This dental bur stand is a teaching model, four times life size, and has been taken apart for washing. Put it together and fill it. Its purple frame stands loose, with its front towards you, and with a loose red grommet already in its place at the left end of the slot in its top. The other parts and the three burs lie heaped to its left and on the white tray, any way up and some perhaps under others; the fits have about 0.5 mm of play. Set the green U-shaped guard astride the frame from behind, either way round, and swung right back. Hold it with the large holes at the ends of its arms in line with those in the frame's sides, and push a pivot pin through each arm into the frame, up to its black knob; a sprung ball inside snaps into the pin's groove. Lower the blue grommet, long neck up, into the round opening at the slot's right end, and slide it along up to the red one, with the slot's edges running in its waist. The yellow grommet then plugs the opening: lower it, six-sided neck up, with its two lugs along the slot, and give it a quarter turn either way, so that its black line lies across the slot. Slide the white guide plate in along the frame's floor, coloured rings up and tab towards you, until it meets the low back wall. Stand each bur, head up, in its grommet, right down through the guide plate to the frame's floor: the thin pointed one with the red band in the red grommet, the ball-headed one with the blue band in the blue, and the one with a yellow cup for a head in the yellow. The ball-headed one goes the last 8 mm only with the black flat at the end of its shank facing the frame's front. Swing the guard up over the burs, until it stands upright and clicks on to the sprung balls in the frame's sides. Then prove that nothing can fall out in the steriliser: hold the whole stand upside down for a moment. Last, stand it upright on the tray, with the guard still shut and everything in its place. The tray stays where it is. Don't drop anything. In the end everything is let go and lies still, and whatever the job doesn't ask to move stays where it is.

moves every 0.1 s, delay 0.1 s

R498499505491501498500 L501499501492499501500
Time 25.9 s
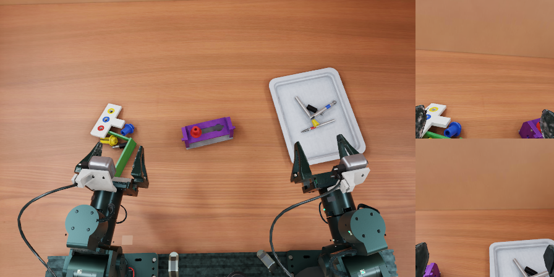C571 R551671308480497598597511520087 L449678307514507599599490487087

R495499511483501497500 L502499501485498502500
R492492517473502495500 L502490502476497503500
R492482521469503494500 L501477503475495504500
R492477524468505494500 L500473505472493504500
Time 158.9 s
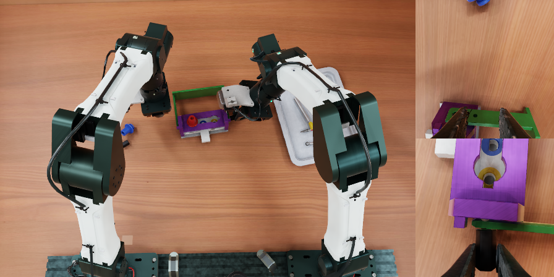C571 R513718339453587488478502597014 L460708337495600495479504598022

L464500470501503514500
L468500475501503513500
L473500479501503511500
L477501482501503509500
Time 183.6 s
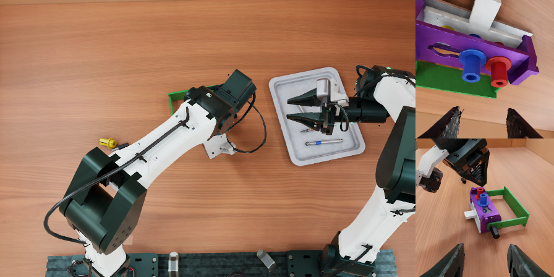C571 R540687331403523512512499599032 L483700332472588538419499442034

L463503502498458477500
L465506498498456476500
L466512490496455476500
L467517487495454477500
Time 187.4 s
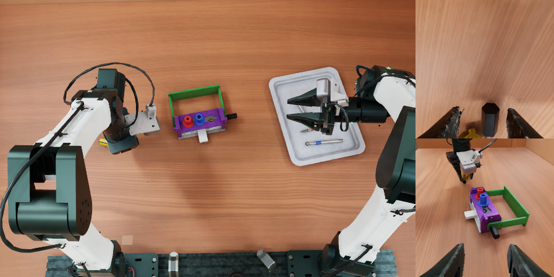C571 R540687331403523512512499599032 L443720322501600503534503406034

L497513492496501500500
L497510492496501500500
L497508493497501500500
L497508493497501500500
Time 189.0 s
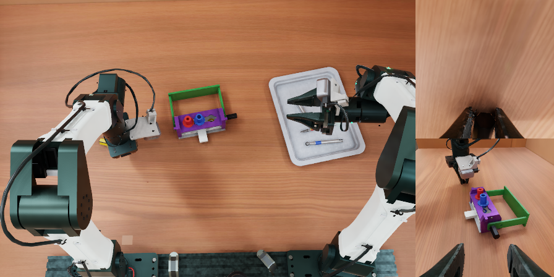C571 R540687331403523512512499599032 L443723320501600500533500406015

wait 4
L499497500
L499493499
L500480500
L500468500
L500457506503494500490
L501448517509488500490
L501455519509474501490
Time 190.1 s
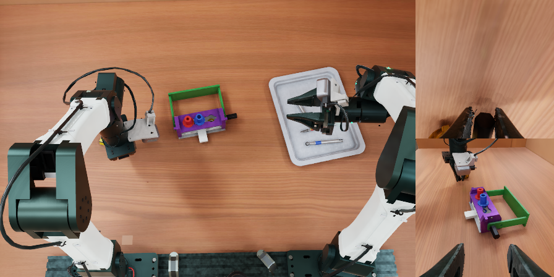C571 R540687331403523512512499599032 L443719316501600494534493406015

L502466517508462501490
L502475514506453501490
L502478512505449501490
L502478513505447501490
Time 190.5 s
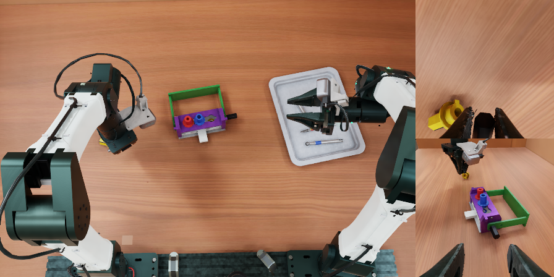C571 R540687331403523512512499599032 L443713319502600497563497422015

L502479513505446501490
L502481513504445501490
L502483513504445501490
L502485514504445501490
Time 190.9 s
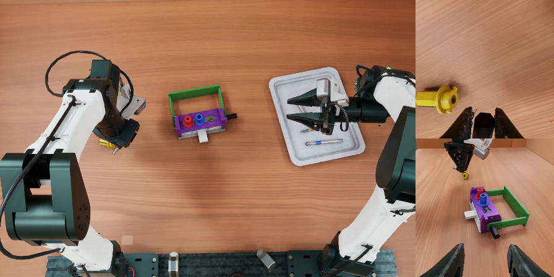C571 R540687331403523512512499599032 L442711321502600498593498463015

L502488513504445501490
L502490512503445501490
L501492511502445501490
L501493512502445501490
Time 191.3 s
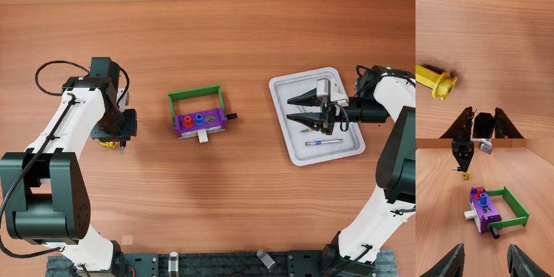C571 R540687331403523512512499599032 L442711323501600499599499514015

L502494512502445501490
L502494512503445501490
L502495512503445501490
L502496513504445501490
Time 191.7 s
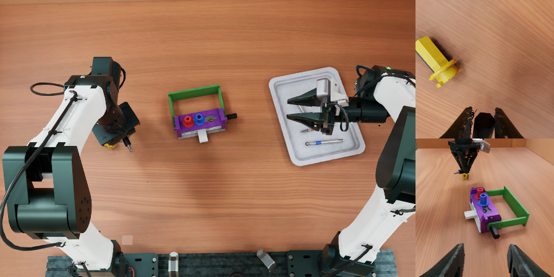C571 R540687331403523512512499599032 L441712323501600498579500562015

L502498513503445501490
L502499512503447501490
L502500512503448501490
L502501511503455501490
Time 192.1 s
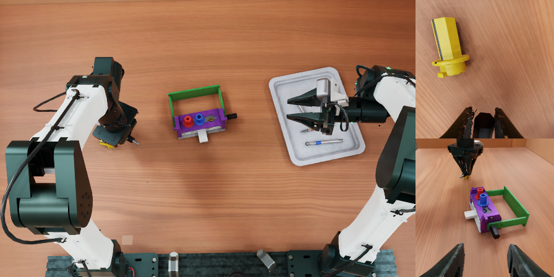C571 R540687331403523512512499599032 L441715324501600498538501592015

L502503509502461501490
L502509507502472501490
L502514505501481501490
L503516500500488501490
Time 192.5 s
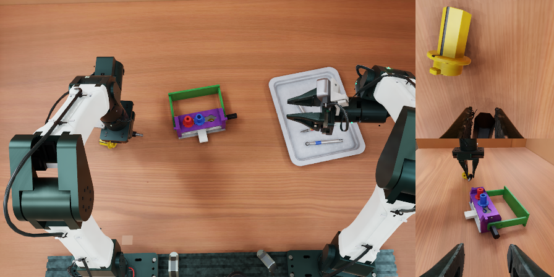C571 R540687331403523512512499599032 L440718327501600501504499600015

L503518496499493501490
L503510497499496501490
L503503497
L503499498
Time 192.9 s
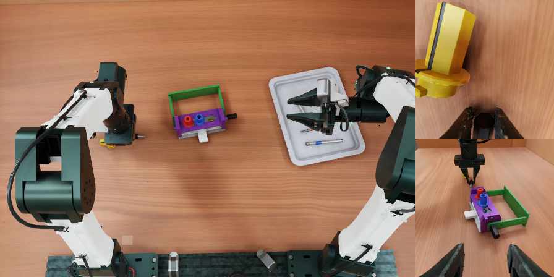C571 R540687331403523512512499599032 L440723327501600501498499600015

L503499498
L503499498
L503499498
L503499498
L503499498
L503499498499499501515
L503499498499499501515
L503499498499499501512
L503499497
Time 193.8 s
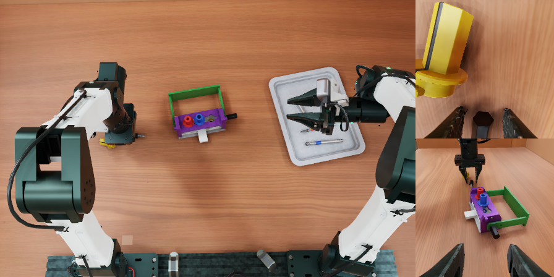C571 R540687331403523512512499599032 L440723328501600502497498600028

L503499498
L502499499
hold
hold
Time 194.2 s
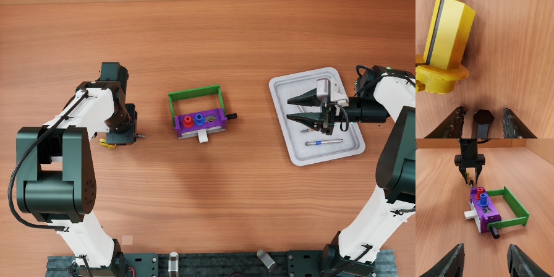C571 R540687331403523512512499599032 L441723327500600502497498600028

L500495500
L499491500
L499487503
L498483506503501499500
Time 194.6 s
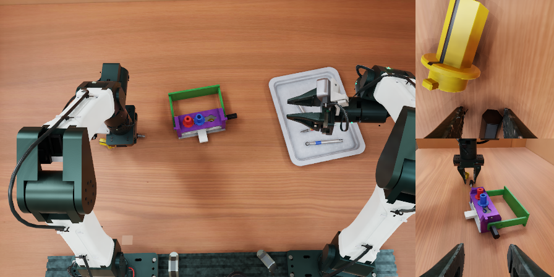C571 R540687331403523512512499599032 L441723325500600498496501600028

L498474509504501499500
L499465513506501499500
L499465516508510498506
L498468518509518496506
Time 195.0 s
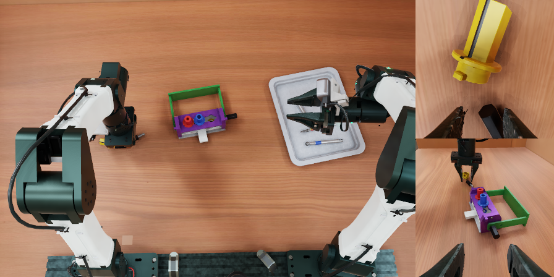C571 R540687331403523512512499599032 L441720323500600494497506600030

L498473515508531494500
L497476513507541492500
L496477513508547491500
L496478514510551490500
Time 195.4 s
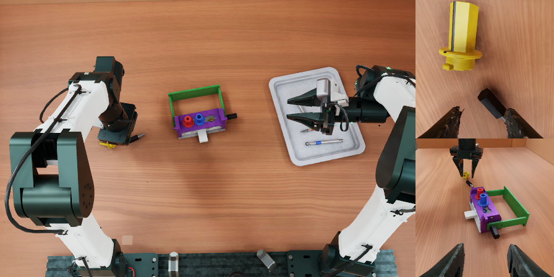C571 R540687331403523512512499599032 L441716324505600493529505596034

L497479513511552490500
L497480512512553490500
L497481513513553489500
L497482513514553489500
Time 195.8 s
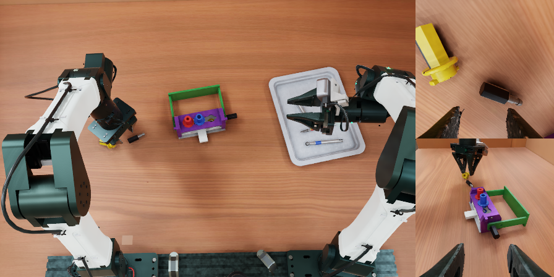C571 R540687331403523512512499599032 L441714325512599493566497575034

L497484513515553489500
L497486511516553489500
L497488511517553489500
L497489511517552489500
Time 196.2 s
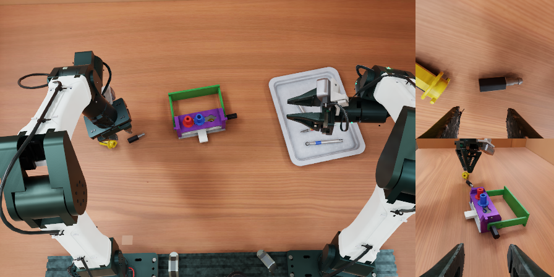C571 R540687331403523512512499599032 L441712325520598494592483535034

L497490511519552488500
L497492511520552488500
L498493511521552488500
L498494510522551488500
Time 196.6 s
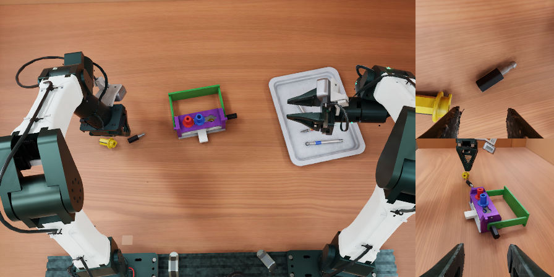C571 R540687331403523512512499599032 L441711325528596494595471486034

L498495511524551489500
L497495512525550489500
L498496511526550489500
L498497510527549489500
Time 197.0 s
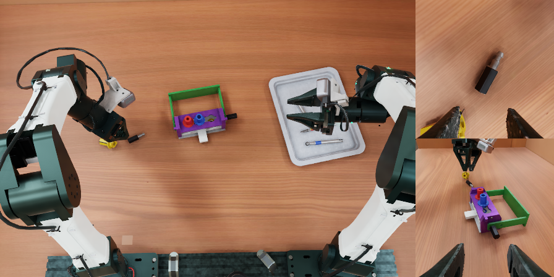C571 R540687331403523512512499599032 L441712325537593494569468435034

L498497510528548489500
L498498510529547489500
L499500509527542490500
L499501509526537491500
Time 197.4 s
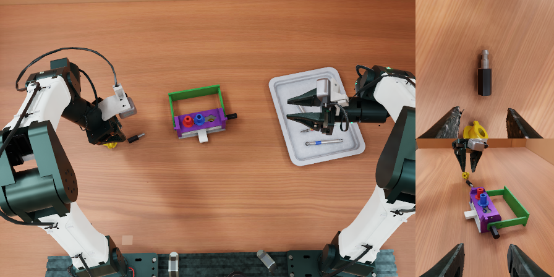C571 R540687331403523512512499599032 L440713325543590496536478409034

L499501508521529492500
L500501506517523493500
L500501504512515495500
L499498505510509496500
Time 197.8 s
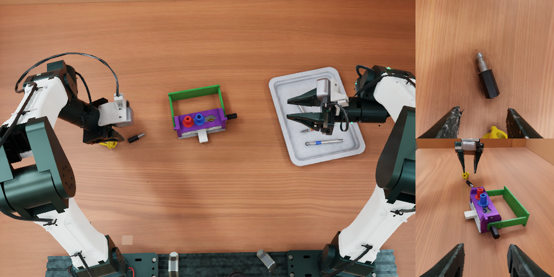C571 R540687331403523512512499599032 L440714326548588497509492401034

L499498505507505497500
L499498504505503497500
L499498504505502497500
L499498504504501497500
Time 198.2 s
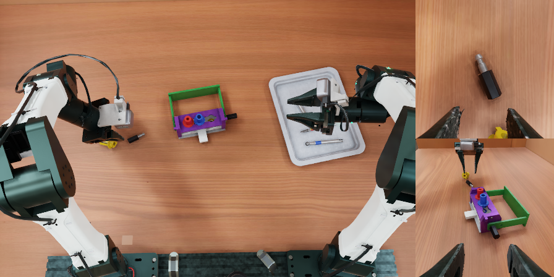C571 R540687331403523512512499599032 L440714326549587498503496400034

L499498503503500498500
hold
hold
hold
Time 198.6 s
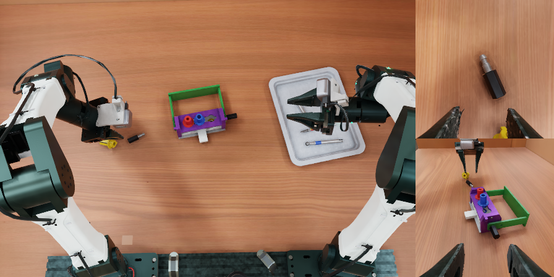C571 R540687331403523512512499599032 L440713327550586500502499400034

hold
hold
L499499498500493500500
L497498496501486500500
L498495492500477500500
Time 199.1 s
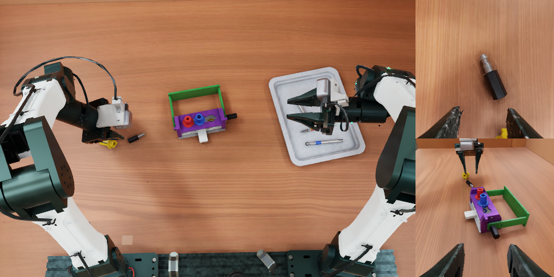C571 R540687331403523512512499599032 L440716326551586502506499400034

L499488493501471500500
L501486493500471499500
L502488492498472497500
L502491494497477497500
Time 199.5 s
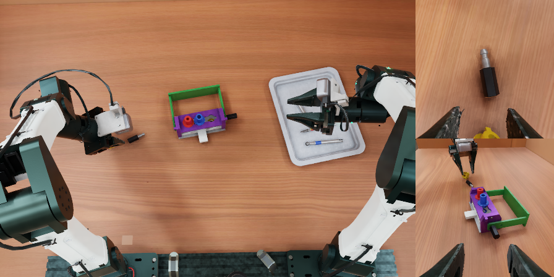C571 R540687331403523512512499599032 L440715324548586516528502404034

L501492496498481497500
L500492499499487498500
L500492501499492499500
L499492503500495499500
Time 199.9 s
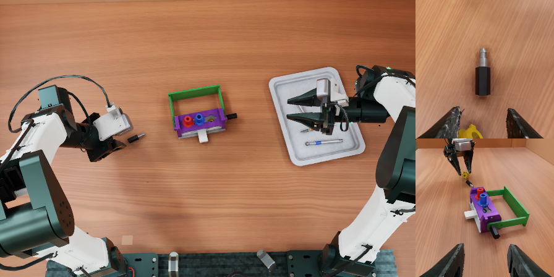C571 R540687331403523512512499599032 L440715322547586521543499410034

L499493503501497500500
L499493503
L499493503
L500495502
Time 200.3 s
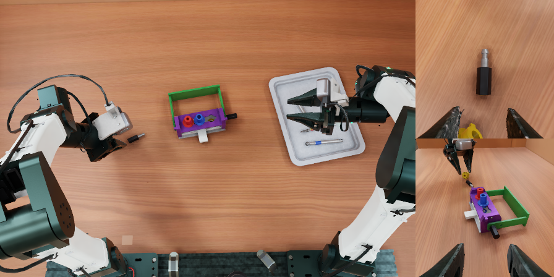C571 R540687331403523512512499599032 L440714322547585522545499411034

L500497502
hold
hold
hold
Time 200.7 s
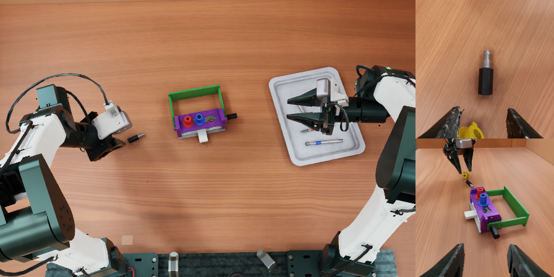C571 R540687331403523512512499599032 L440713322547585523546499411034

L504505502
L509511503500502501500
L510515502
L513520498497501500500
L508520494495500499500
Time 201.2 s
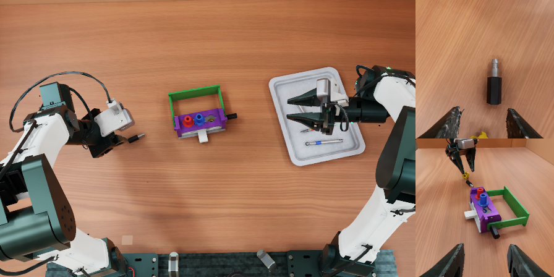C571 R540687331403523512512499599032 L441713325546585527545504411034

L507521493494500499500
L507521493495500499500
L508521494495500500500
L507519493494500500500
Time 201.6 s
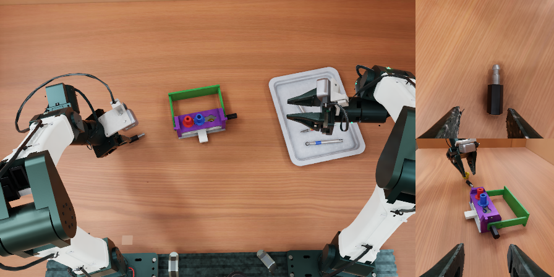C571 R540687331403523512512499599032 L443716326546585527546504411034

L506519493494500500500
L505520494495500500500
L506522494495501500500
L505520492495501500500
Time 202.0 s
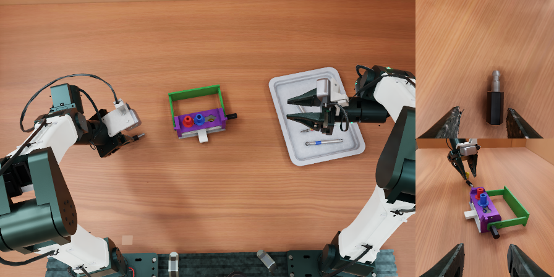C571 R540687331403523512512499599032 L444717327546584527546503411034

L504517491495501500500
L503514491495500500500
L503514492495500500500
L503514492495500500500
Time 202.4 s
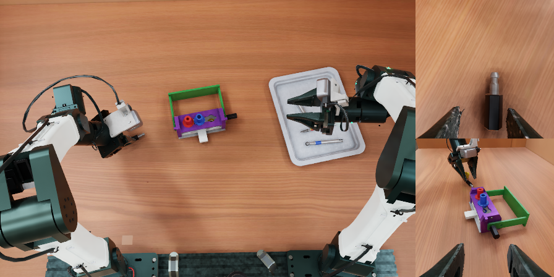C571 R540687331403523512512499599032 L445719327546585526546503411034

L503514492496501500500
L502511493496501501500
L500506496
L500503499
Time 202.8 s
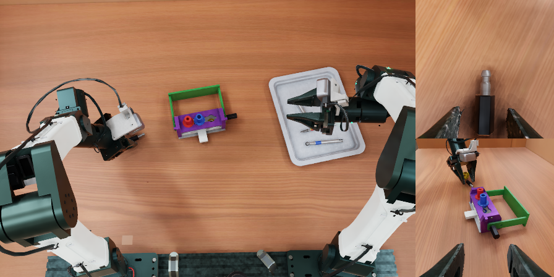C571 R540687331403523512512499599032 L445721325547585523545500411034

hold
hold
hold
hold
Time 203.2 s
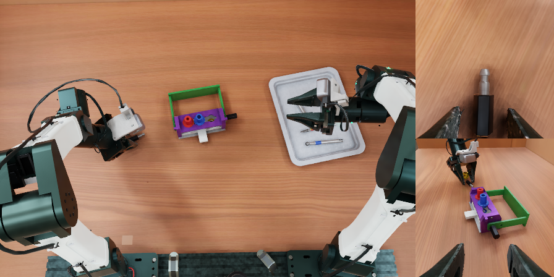C571 R540687331403523512512499599032 L445722325546586523545499411034

L500500500500500500466
L500500500500500500466
L500500500500500500487
L500499500500500499487
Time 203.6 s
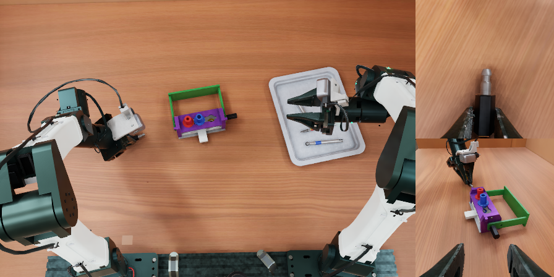C571 R540687331403523512512499599032 L445722325546586523545499411014

L500499500500500499487
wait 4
R490509501498495492507 L500496500
R481518502497489485507 L501492499
R470529504494483474500 L501481501
R463538507493479466500 L500470503
R463545512494482459500 L504462512505504502490
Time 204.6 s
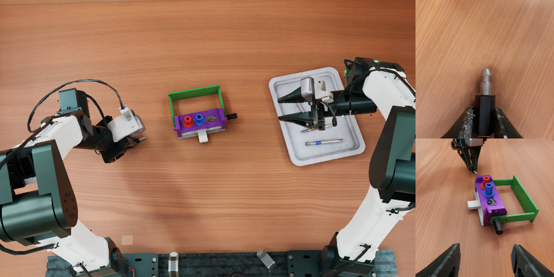C571 R534692332407537500499496600038 L447721321548586518545493411014

R467548516496486455500 L509458522509508503490
R473540520500492457500 L522473527510516504490
R477534523503497461500 L532491526508521504490
R485526520504501468500 L532502522506519504490
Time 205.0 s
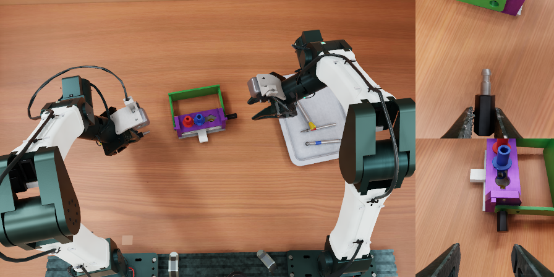C571 R520703337431570485479500598038 L452714325549586515536496407014

R490520518504503475500 L527509517504515503490
R497513513502504483500 L520506514504509503490
R501508510502503490500 L516502516505505502490
R501505506501502494500 L509498515506502502490
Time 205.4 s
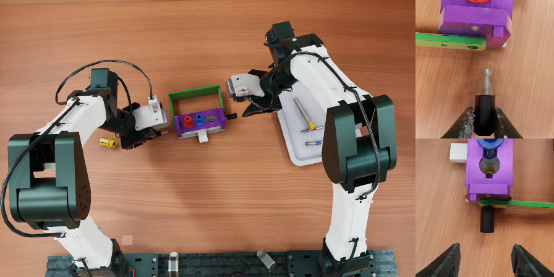C571 R517708341448585487478501598038 L462718327550586506521495402014

R499503505501501497500 L503496513505500502490
R498502505 L500495512504499502490
R497501505 L499495511504499502490
R497501503 L499495511504499502490
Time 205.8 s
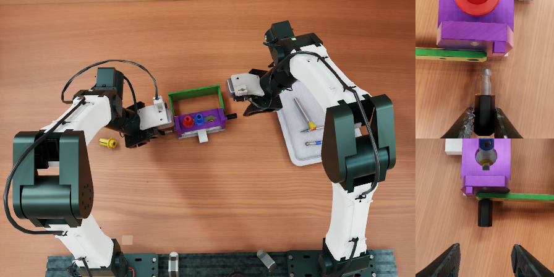C571 R518709341451586488480502598038 L463719327550587507520496402014

R497501501 L499495511504499501490
R498500500 L500494509503499501490
L500495507
L500496505
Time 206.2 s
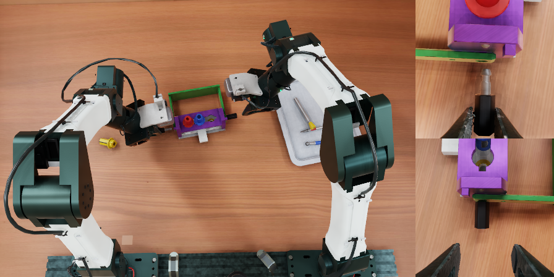C571 R517709342452587489480501598038 L463718329549587509520499402014

L500497503
L500498502
hold
hold
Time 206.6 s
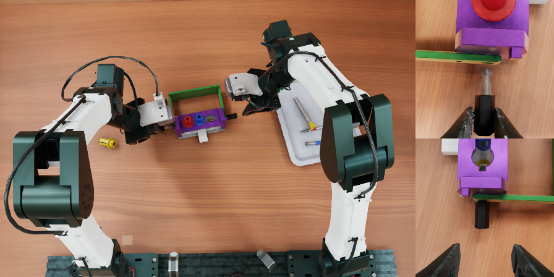C571 R517709342452587489480501598038 L463718330548587510521499402014

R496505498
R492510495
R490515492498500499500
R492520486495501498500
R497518487495501498500
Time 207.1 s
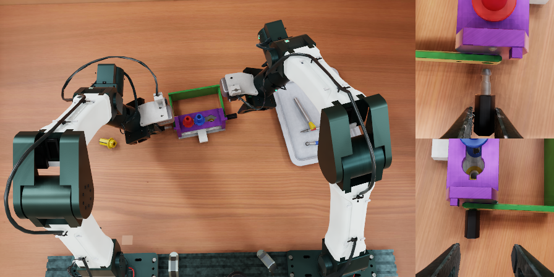C571 R514710343451587492479497598038 L463718330548587510521499402014

R500517487495501498500
R500516489496501498500
R499516489496501499500
R500515488496501499500
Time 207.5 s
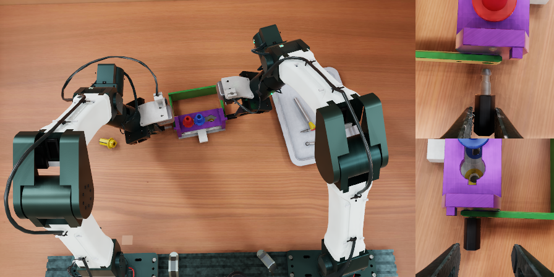C571 R512713343451587492480498598038 L463718330548587510521499402014

R500514488495501499500
R500514488495500499500
R498515489496500499500
R499514489496500499500
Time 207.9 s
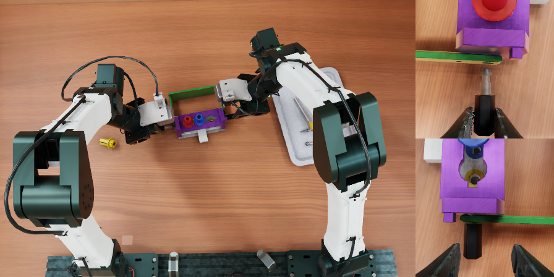C571 R511716342451587492480498598038 L463718330548587510521499402014

R501511489496500499500
R502509489496500499500
R503508490496500499500
R503508490496500499500
R503508490496500499500
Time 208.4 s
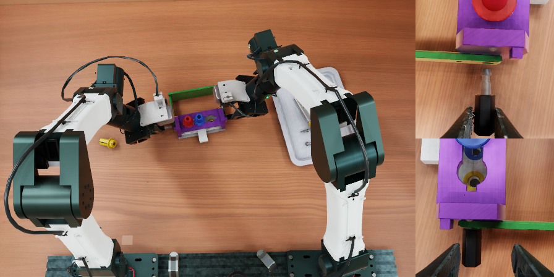C571 R510717342451587491480499598038 L463718330548587510521499402014

R502507491497500499500
R501504494
R500501497
hold
